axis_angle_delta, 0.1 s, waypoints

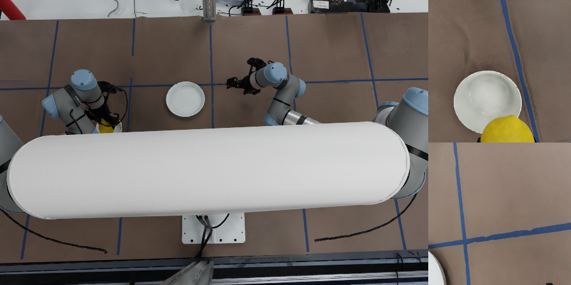R 537 -123 57, 22 45 -87, -14 -86 -48, 88. L 358 436 137, -17 5 -98, -28 -96 0, 55. Camera -150 -18 1437, 30 0 -95, -4 -100 -1

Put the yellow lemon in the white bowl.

right position: -5.0 9.7 0.7; rotation: 0.90 0.37 -0.24 5.6
left position: 0.0 -0.1 0.1; rotation: -0.39 -0.76 -0.52 0.2; gripper: 1.4
